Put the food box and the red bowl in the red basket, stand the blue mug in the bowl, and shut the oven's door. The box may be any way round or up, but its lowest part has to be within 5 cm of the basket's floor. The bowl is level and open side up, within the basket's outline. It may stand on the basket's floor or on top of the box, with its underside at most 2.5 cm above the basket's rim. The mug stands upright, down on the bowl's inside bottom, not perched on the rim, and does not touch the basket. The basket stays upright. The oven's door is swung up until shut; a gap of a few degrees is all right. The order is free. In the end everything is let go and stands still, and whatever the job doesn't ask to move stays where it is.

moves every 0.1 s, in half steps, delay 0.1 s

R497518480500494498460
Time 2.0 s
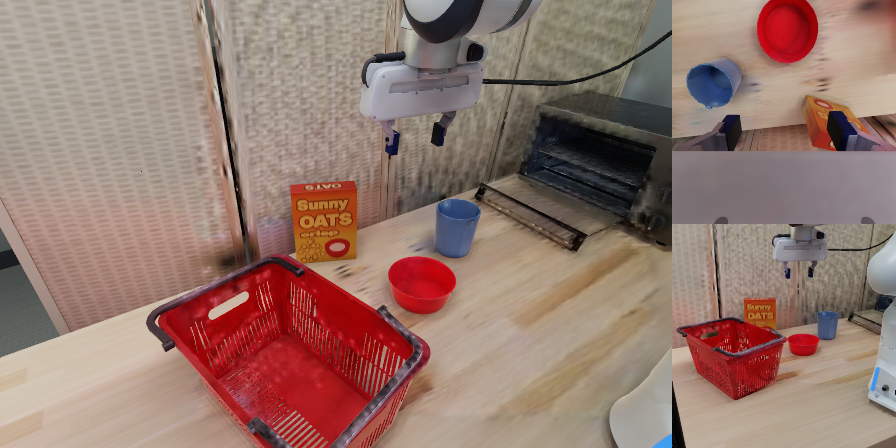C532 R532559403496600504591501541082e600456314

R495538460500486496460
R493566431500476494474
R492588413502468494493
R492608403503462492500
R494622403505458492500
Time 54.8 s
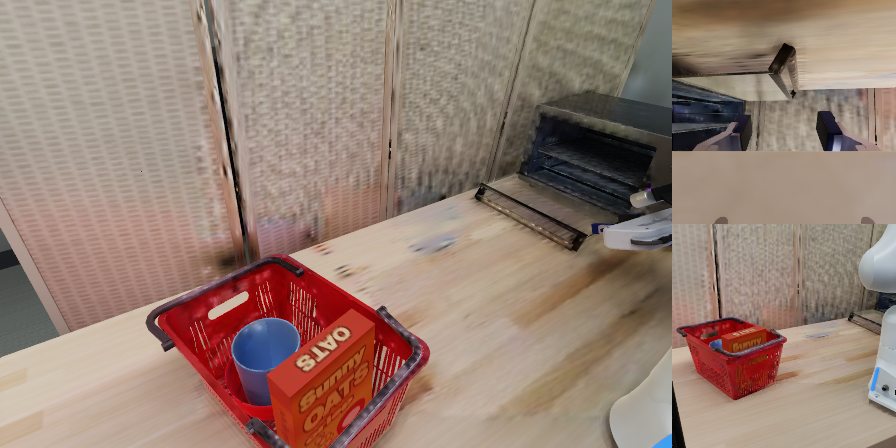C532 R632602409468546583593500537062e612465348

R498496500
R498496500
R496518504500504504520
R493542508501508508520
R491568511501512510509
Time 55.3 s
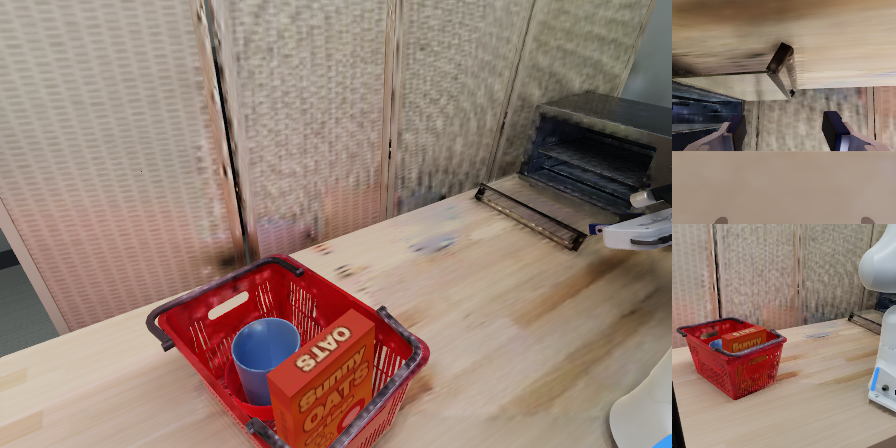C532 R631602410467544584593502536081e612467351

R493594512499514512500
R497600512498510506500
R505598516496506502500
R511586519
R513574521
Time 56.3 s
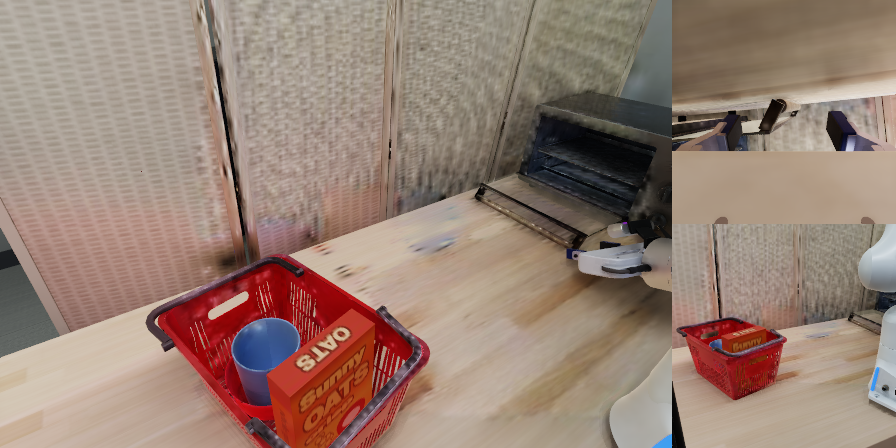C532 R628620412468542585595509531081e612481371

R509514509500502494500
R510514507500502494500
R510514507500502494500
R510514507500502494500
R510514507500502494500
R510514507500502494500
R508514507500502494500
R506512504500500494500
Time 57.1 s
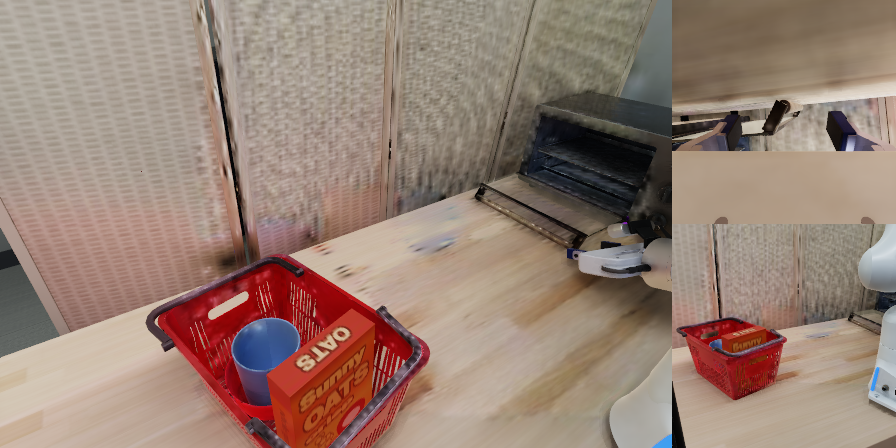C532 R629620412469542585595508530081e612482371

R502508502
hold
hold
hold
hold
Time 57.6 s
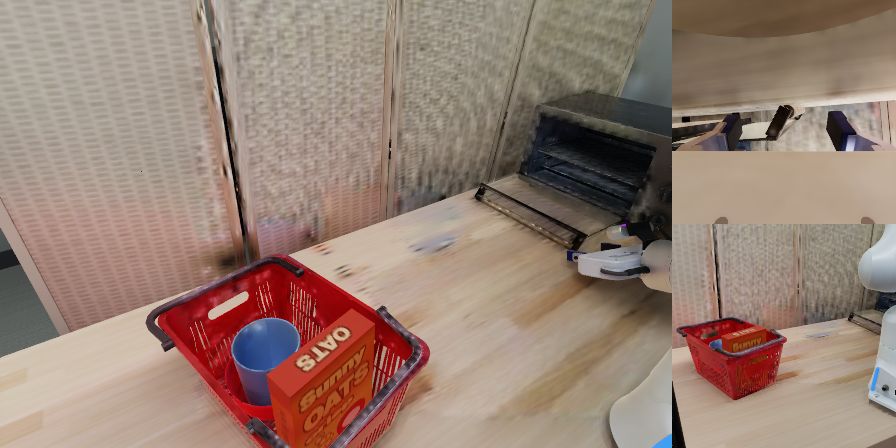C532 R630621413470542585595507530081e612483372

R493500514
R486500529
R479500541
R477502547
R479504541
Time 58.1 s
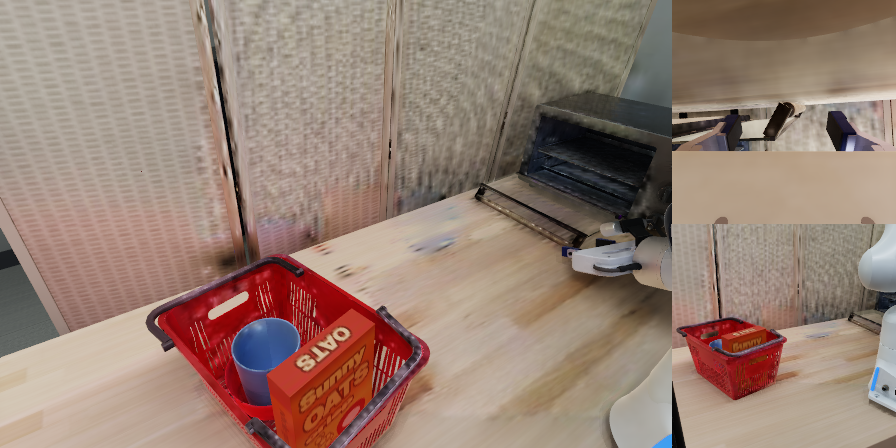C532 R627621417470541586595505530081e610483372

R486504533
R490502527494502502500
R492502526494502502500
R493490522496502504500
R495478518
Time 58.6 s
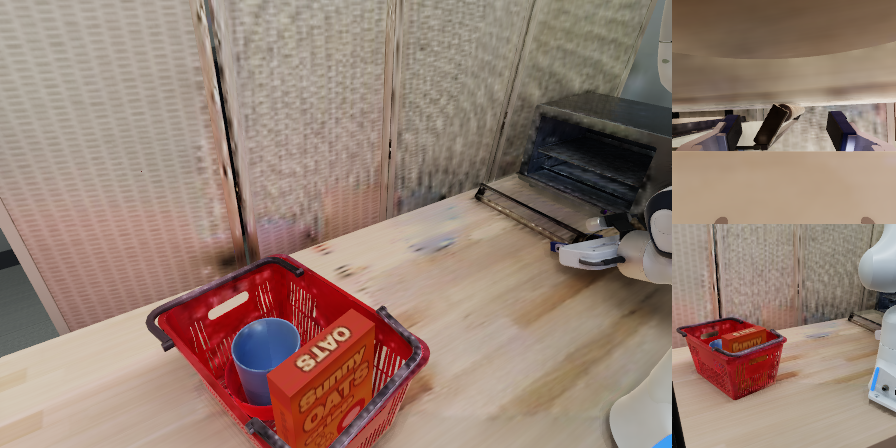C532 R625622422471542586595504531081e608483373

R497466518
R497452518498502502500
R499440520
R498426524
R502410528
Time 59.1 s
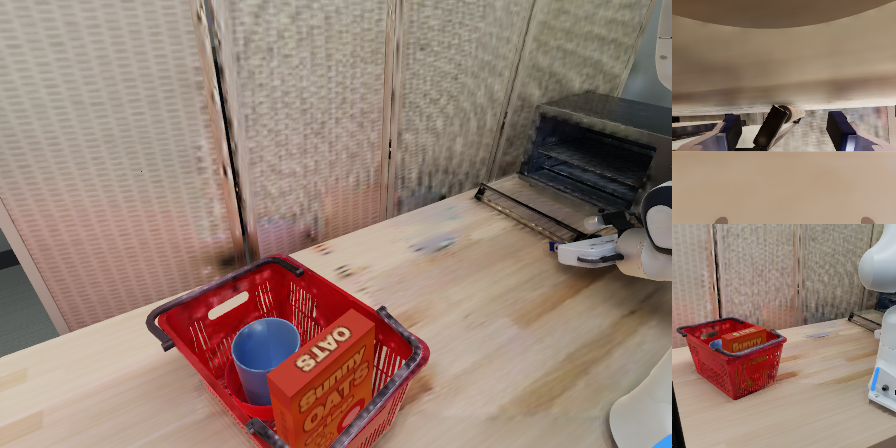C532 R625621422471545584595505530081e607481371

R504396532506500502500
R510388537508500501500
R514386537508500501500
R519386539508500501500
R525388542508500499500
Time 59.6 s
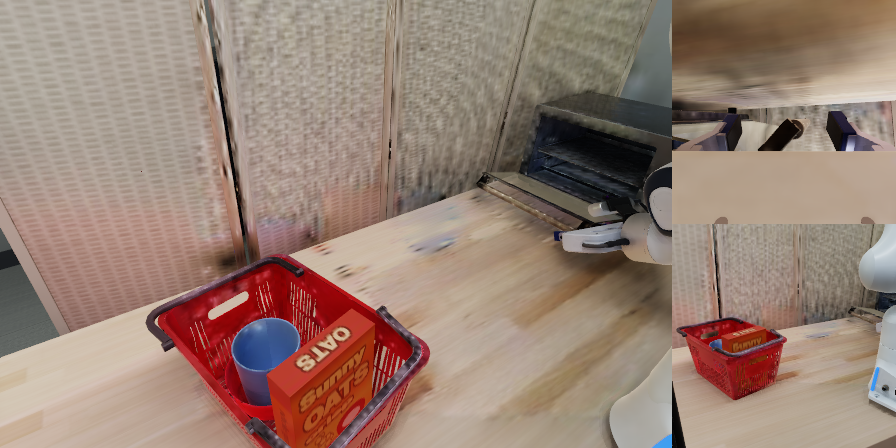C532 R627614423472548583596504529081e607475365

R531392544510500499500
R535398546510500499500
R535408544508500499500
R535418544508500499500
R530430536506500498500
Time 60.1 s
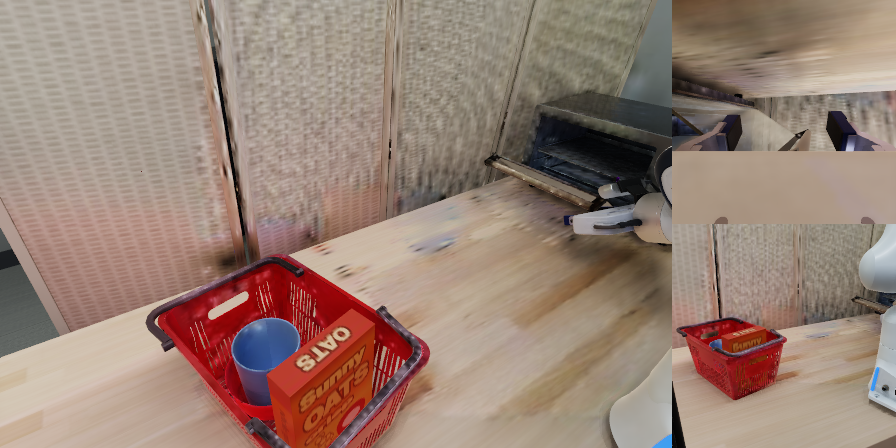C532 R631606426473548584595501530081e608470358

R524442528506500500500
R512460507506500500500
R505474488506500500500
R498484472506500500500
R491496453506500500500
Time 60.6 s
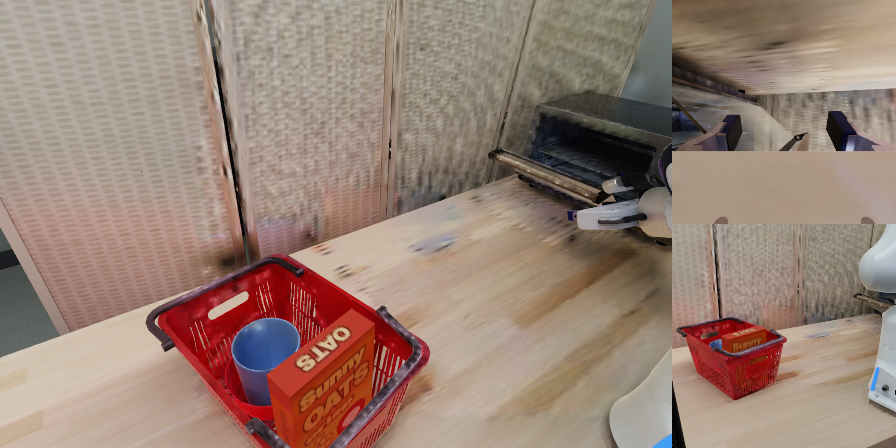C532 R632605426473547584595500530081e608469356

R474504442500502500500
R458508437496506500500
R440502442490510497500
R421496449484510497500
R414484466482510497500
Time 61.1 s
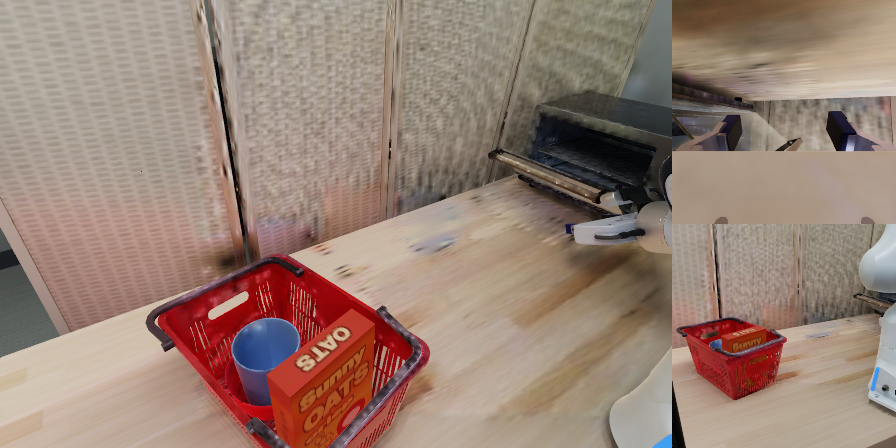C532 R626609417477551583596500526081e606468355

R415474480484508497500
R439472488488506497500
R460468499494504498500
R477470509
R485472513
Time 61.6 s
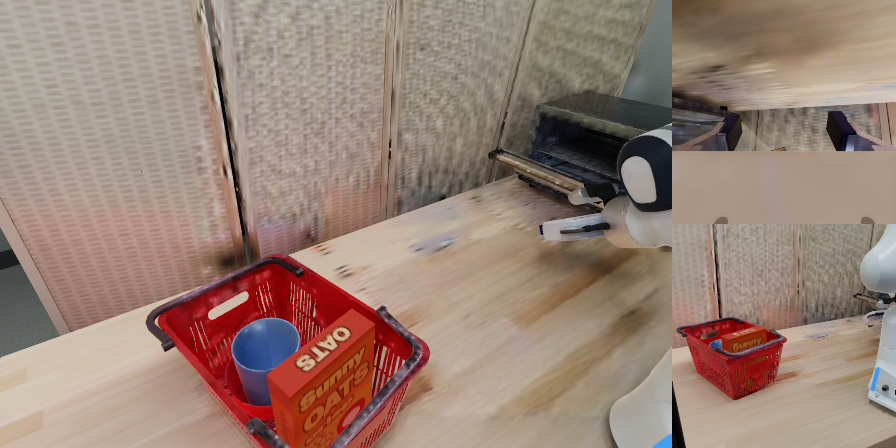C532 R614607417481557580597500523081e602465349

R489474515
R489478515
R491478513
R491480513
R491480513
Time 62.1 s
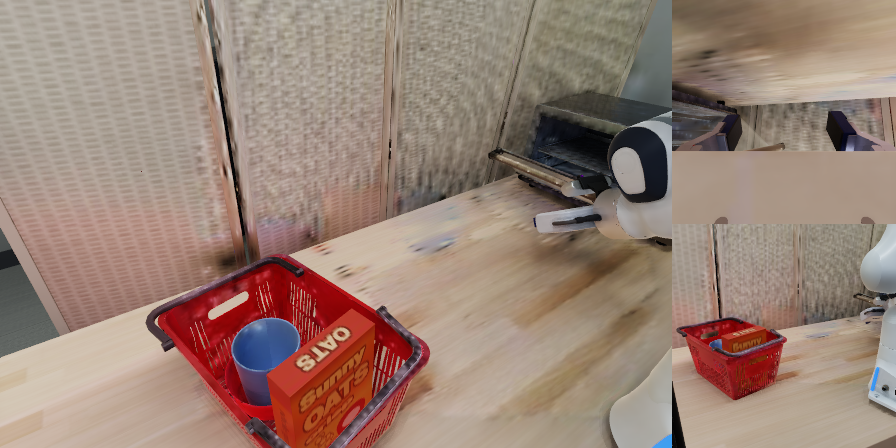C532 R612605421481556581597499523081e601464348

R491480513
R491482509
R494484504
R496486500
R498488496
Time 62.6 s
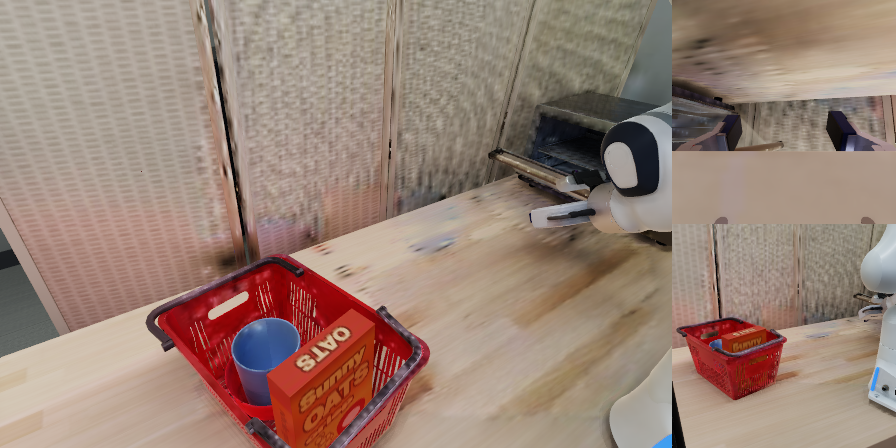C532 R611604423481556581597498524081e601464348

R498488496
R498488498
R498490498
R498490496
R498492496
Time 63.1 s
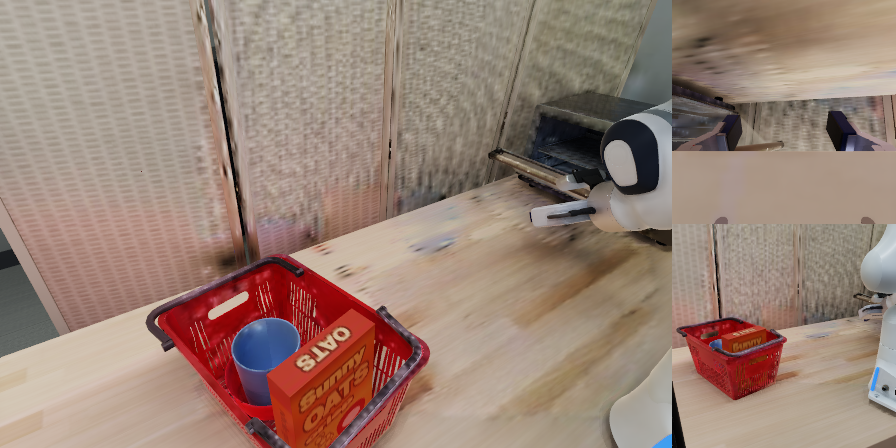C532 R611603423482557580597498523081e601464347

R498492496
R498492496
R498492496
R498492496
R498492498
R498494498
R498496498
hold
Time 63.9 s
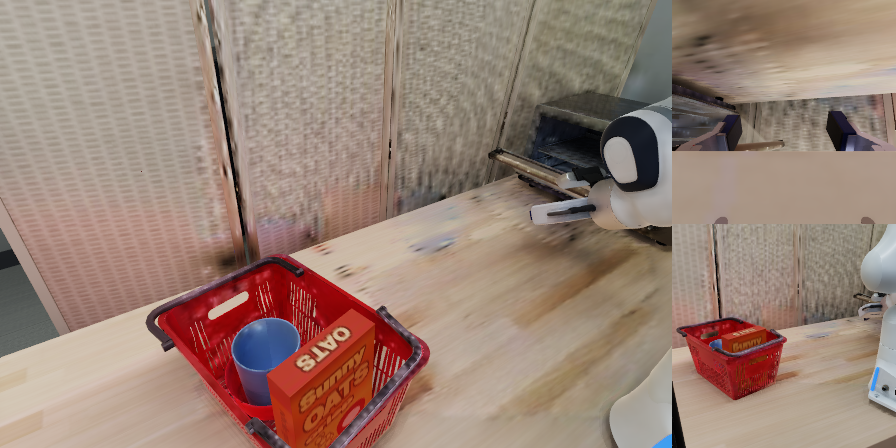C532 R611602423482557580597499523081e601463346

hold
R500500496
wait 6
R506492500
R514484505
R519474511
R523468516500502502500
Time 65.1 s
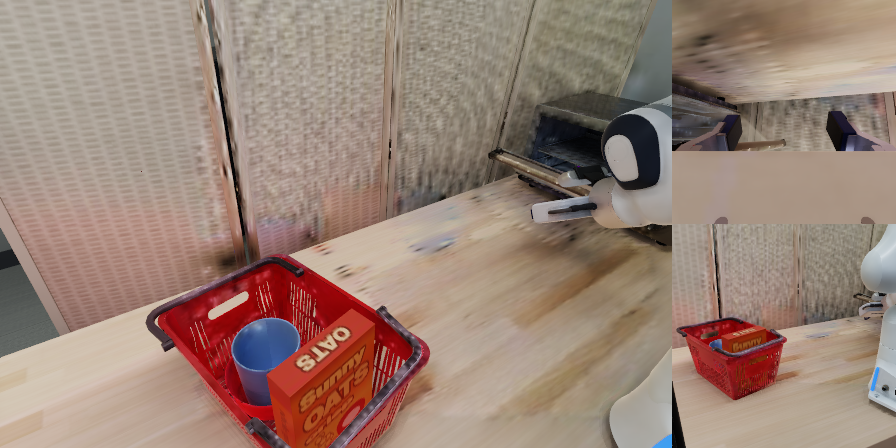C532 R612601423482557580598500522081e602462344

R529464522502506502500
R530462526504508500500
R538462533506510500500
R547458541508514499500
R557458548508516499500
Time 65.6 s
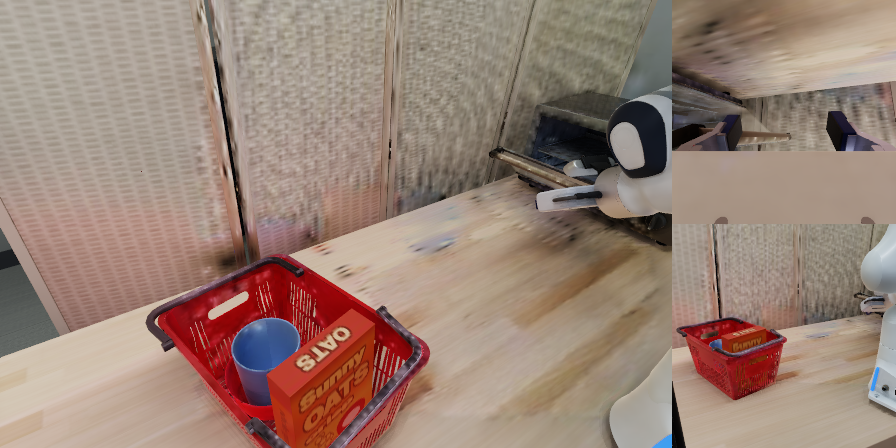C532 R614597424484557580598502518081e603461340

R565458552510518497500
R572458557512520497500
R576458557512520495500
R581462555510520495500
R585464554508520495500
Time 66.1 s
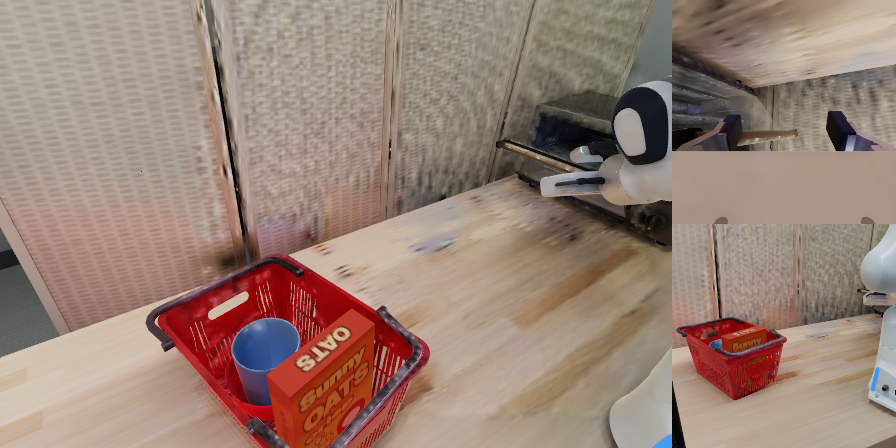C532 R619591429489553584599503511081e604460337

R585468552508520495500
R583472548508520495500
R577476541508520495500
R572480537506518496500
R566484534504514494500
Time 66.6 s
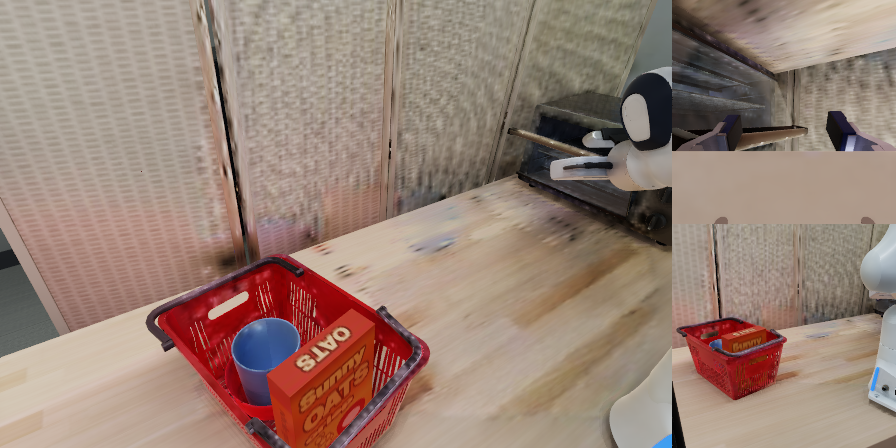C532 R627586435497550587600502502081e605460337

R562486532504512494500
R558486532504512494500
R556488530504512494500
R554490530504510494500
R554490530502510494500
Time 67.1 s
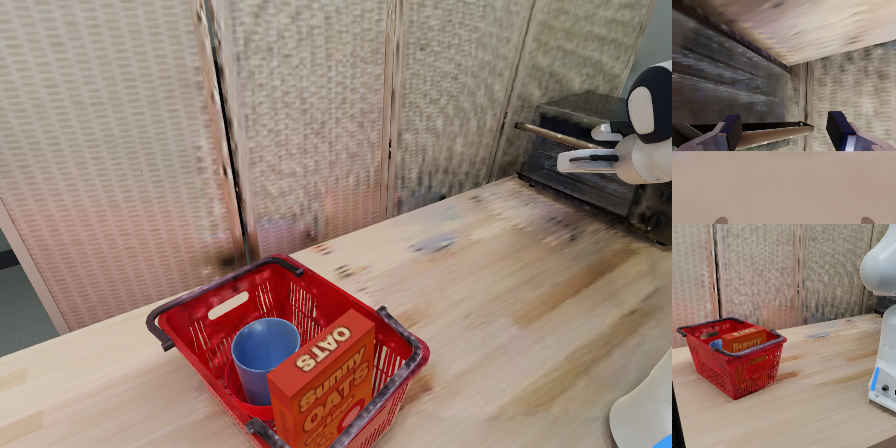C532 R632583437501548588600502498081e606460337

R554490530502508494500
R552492530502508494500
R548494527502506496500
R548494527502506496500
R548494527502504494500
